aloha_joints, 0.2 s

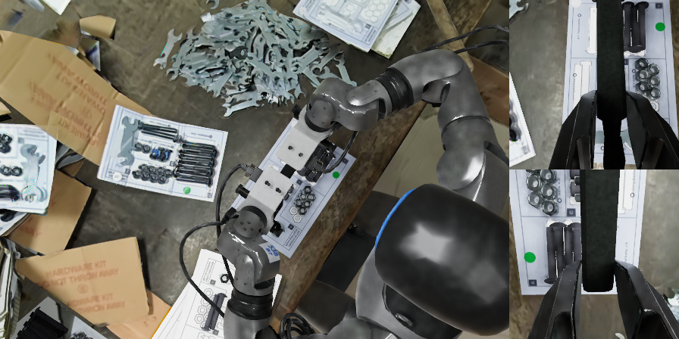R joints -49 -55 45 -29 3 61 67, 226 -107 85, 0 29 -96, 100 -1 -1, 23. L joints -46 39 -38 -28 -5 64 -59, 225 -4 97, 0 -63 -77, -100 0 0, 20. Camera 184 118 968, 11 -16 -98, -83 -56 0
[-0.803, 0.681, -0.657, -0.497, -0.086, 1.120, -1.036, 0.25, -0.856, -0.952, 0.781, -0.507, 0.060, 1.058, 1.167, 0.28]

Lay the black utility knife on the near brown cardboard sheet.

[-0.803, 0.681, -0.658, -0.493, -0.086, 1.115, -1.036, 0.00, -0.856, -0.952, 0.781, -0.506, 0.060, 1.058, 1.167, 0.00]
